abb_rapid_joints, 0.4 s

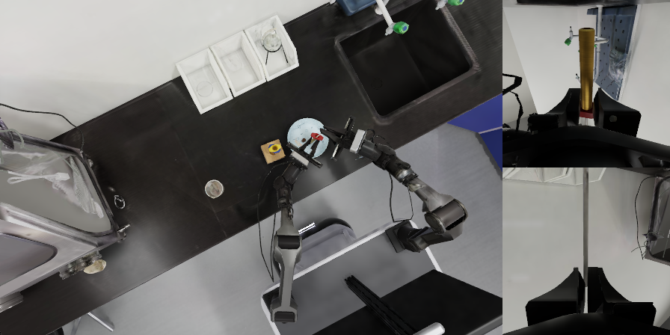R joints 6 113 -75 -51 -43 43, 541 -123 281, 78 62 0, -62 78 1, 2. L joints -29 155 -113 41 -55 -33, 536 -120 128, 47 -87 14, 88 47 0, 14. Camera 461 208 1237, 8 -4 -100, -45 -89 0
T_ROB_R: MoveAbsJ [6.2,112.5,-75.2,-51.0,-43.1,42.6], vmax, fine, tool0;
T_ROB_R: g_MoveTo 1.9;
T_ROB_L: MoveAbsJ [-28.6,155.4,-113.0,41.3,-55.2,-32.7], vmax, fine, tool0;
T_ROB_L: g_MoveTo 13.7;

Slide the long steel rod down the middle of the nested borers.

T_ROB_R: MoveAbsJ [3.6,108.0,-80.2,-62.7,-40.6,56.4], vmax, fine, tool0;
T_ROB_R: g_MoveTo 0.0;
T_ROB_L: MoveAbsJ [-28.6,155.4,-113.0,41.3,-55.0,-32.6], vmax, fine, tool0;
T_ROB_L: g_MoveTo 0.0;
